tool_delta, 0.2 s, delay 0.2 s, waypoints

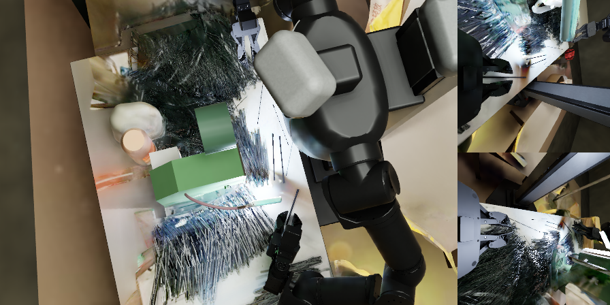R 68 1683 567, 15 73 -67, -98 1 -21, 13. L 186 1691 98, 24 67 70, 94 1 -33, 17. Camera 1739, 0 99 17, 100 0 0

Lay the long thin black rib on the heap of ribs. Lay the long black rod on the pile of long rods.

R532483564480496523501 L500500500501500499499
